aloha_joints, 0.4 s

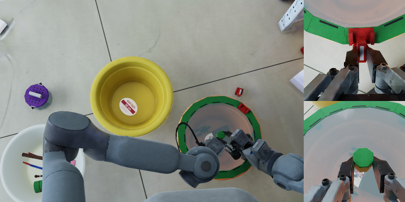R joints -53 19 -45 106 44 3 8, 286 -196 136, 49 48 -73, 70 -71 0, 26. L joints 15 -80 76 -102 -124 32 -78, 184 -90 144, 4 -4 -100, -71 -70 0, 12. Camera 112 53 1433, 23 -1 -97, -6 -100 0
[0.254, -1.395, 1.322, -1.788, -2.167, 0.555, -1.353, 0.12, -0.932, 0.337, -0.790, 1.849, 0.768, 0.048, 0.139, 0.26]

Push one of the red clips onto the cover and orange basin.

[0.157, -1.443, 1.391, -1.760, -2.227, 0.501, -1.291, 0.00, -0.932, 0.338, -0.790, 1.849, 0.768, 0.049, 0.139, 0.00]
